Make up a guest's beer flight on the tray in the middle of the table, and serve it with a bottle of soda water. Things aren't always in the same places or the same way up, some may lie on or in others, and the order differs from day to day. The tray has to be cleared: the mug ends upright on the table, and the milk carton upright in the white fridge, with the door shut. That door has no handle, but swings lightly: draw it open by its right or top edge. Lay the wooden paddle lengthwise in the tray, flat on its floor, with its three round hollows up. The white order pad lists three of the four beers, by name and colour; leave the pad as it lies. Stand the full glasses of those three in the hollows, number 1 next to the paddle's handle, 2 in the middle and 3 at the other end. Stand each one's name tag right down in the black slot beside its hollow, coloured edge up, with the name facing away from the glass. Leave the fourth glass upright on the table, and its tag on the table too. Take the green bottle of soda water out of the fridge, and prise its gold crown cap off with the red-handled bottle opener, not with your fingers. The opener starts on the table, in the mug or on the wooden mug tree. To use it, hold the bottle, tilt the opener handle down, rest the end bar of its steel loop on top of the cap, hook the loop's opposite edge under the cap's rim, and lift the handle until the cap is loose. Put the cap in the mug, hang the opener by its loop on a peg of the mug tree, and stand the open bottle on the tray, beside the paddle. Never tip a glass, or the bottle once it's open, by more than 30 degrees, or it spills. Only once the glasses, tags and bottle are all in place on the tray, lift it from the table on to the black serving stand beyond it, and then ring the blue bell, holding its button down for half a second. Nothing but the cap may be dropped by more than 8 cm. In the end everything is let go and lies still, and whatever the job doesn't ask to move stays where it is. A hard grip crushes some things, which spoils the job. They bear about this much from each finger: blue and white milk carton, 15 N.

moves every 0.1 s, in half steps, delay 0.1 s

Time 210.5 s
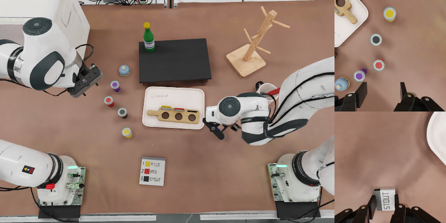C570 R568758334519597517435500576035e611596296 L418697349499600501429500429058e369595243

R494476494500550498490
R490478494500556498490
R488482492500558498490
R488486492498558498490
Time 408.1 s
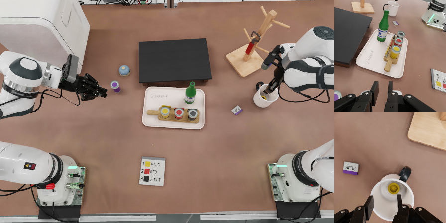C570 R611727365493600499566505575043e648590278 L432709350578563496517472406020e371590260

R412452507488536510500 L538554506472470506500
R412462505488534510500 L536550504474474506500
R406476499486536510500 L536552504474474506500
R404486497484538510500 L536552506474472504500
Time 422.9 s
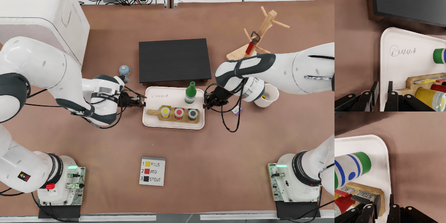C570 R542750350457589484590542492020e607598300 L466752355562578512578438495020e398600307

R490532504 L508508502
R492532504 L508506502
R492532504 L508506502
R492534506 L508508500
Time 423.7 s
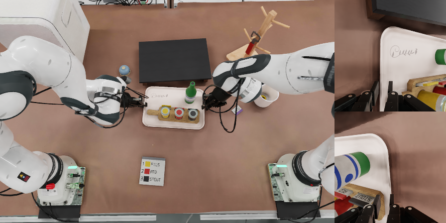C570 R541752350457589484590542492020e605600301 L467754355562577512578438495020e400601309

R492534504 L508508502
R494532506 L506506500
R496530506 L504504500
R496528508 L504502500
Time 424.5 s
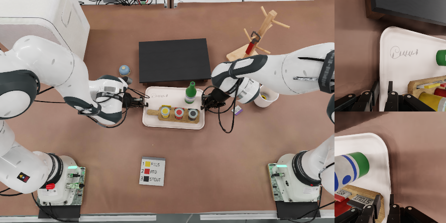C570 R540754350457589484590542492020e603601302 L468756356562577513578438495020e401602310

R498518506
R500510506
R500502504
R500496504
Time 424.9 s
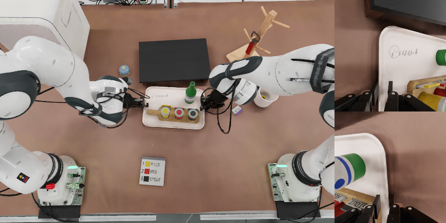C570 R540757350458590485591542494020e601602303 L469756356562577513578438495020e401602310

R502492502
R502492500
R502492498
R500492496
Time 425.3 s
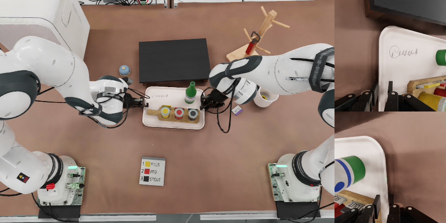C570 R540757351458589486591542494020e601603304 L469756356562577513578438495020e401602310

R500492494
R500492494
R500492496
R500492496
R502494496
R502494496
R504496494
R504498494
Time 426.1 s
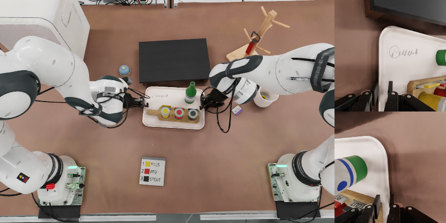C570 R540756351457589486590542494020e601602304 L469756356562577514578438495020e401602310

R504500494
R502500496
hold
R500500500500500500480 L500500500500500500480
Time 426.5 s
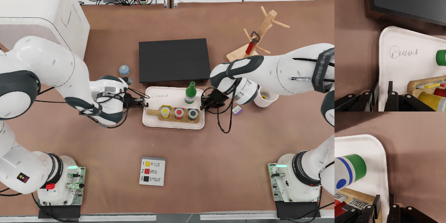C570 R540756350457589486590542494020e601602303 L469756356562577514578438495020e401602310

R498500500500500500480 L500500500500500500480
R498500500500500500481 L500500500500500500482
R492498504500500500494 L510492500500502496495
R492498504500500500494 L510492500500502496495
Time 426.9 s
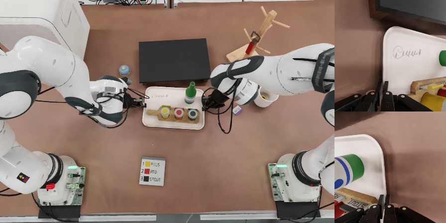C570 R541757350458589486591542493006e602602303 L467756356561578514579439495006e401602310

R492498504500500500494 L510492500500502496495
R492498504 L510492500
R492498504 L510492500
R492498504 L510492500
R492498504 L510492500
R492498504 L510492500
R492498504 L510492500
R492498504 L510492500
R492498504 L510492500
R492498504 L510492500
R492498504 L510492500
R492498504 L510492500
R492498504 L510492500
R492484504 L510480500
R492470504 L510466500
R492452502 L510448498
R492436502 L510430498
R494418498 L510410496
R494406492 L512392490
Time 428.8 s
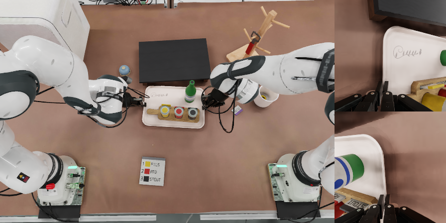C570 R541753351459590485591540494006e605600302 L467754357560579513580440496006e400601308

R492398486 L510382484
R492394482 L510380480
R490400496 L508384492
R488406512498498506494 L508386510504500494495
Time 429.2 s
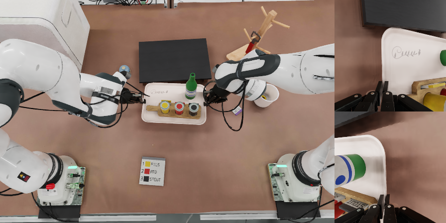C570 R541743352460590486592540494006e612596298 L467745357560579513580440496006e396597302

R486430544498498506494 L506406538504498494495
R483452568498496506494 L503430560504498496495
R483474558 L504452548
R483490570 L503468560502498496495
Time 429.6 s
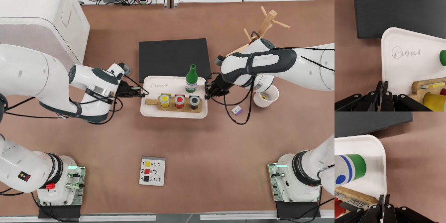C570 R541732358457589486590542495006e617594296 L467735363560579514580440496006e392594296

R483500582498494500494 L503476570500496496495
R485508570498494498494 L505482558
R487512582498494498494 L507486570
R489514590498494498494 L509490578498496496495
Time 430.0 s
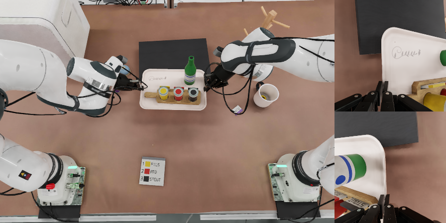C570 R540731367457589485590543496005e615595299 L466733370560578516580440497006e392594298

R491514574498494498494 L511490564
R491514586498492498494 L509488572
R489516592498492498495 L509488578498496498495
R489514576500492500495 L509486564
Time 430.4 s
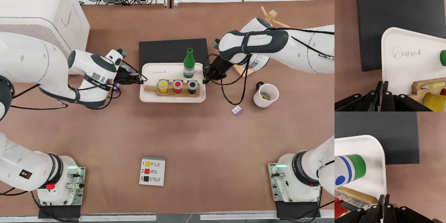C570 R539731377458589484591542496005e611598304 L465733379560578517579439498006e393596303

R489514584500492500495 L509488570
R489514590500490500495 L509488576500496498495
R491514574500492498495 L509488562
R489514584500492498495 L509488570498496496495
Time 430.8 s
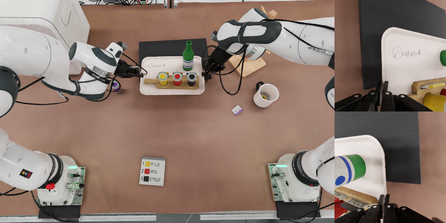C570 R539731387458589484590543498005e608602309 L465733387560578518580439500006e393598306

R489514590500490500495 L507488576
R489514572500492500495 L509488562498496498495
R489514582500490500495 L509488570
R489516590500490498495 L509488576498496498495
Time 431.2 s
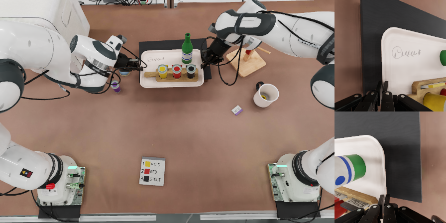C570 R538731397458589483590543499005e605606315 L464734396560578519579439501006e394600311

R489514574498492498495 L509488562
R487516582498492500495 L507488572
R487518582498492500495 L507490572500496498495
R489516570498492500495 L507488562e514518522
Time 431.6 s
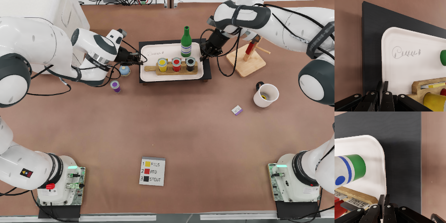C570 R538731407458589483591543501005e602612321 L463734405559578520579439503006e395603315

R489522564498492498495 L509494556
R490530554498494498495 L510500550
R492528538498494498495 L510498536
R494538526 L512506524
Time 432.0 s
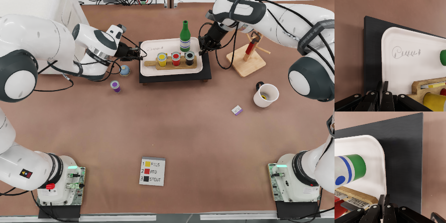C570 R537732416459589482590543503005e600617327 L463735413559578521579439504006e396606319

R494542516 L512510516
R494538510 L512506510
R494536508 L512504510
R494532508 L512500510
